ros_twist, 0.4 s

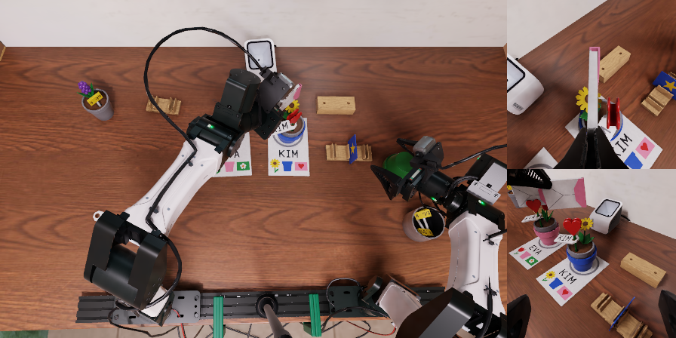R 301 -268 227, 70 64 -31, 68 -74 0, 87. L 427 -30 228, 55 -58 -59, -74 -67 -3, 6. Camera 32 51 926, 33 -3 -94, -2 -100 3

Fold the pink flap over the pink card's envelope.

right_twist: {linear: {x: -0.001, y: 0.000, z: -0.003}, angular: {x: 0.00, y: 0.01, z: 0.00}}
right_gripper: {position: 0.088}
left_twist: {linear: {x: -0.010, y: -0.024, z: 0.000}, angular: {x: -0.02, y: 0.00, z: -0.07}}
left_gripper: {position: 0.000}
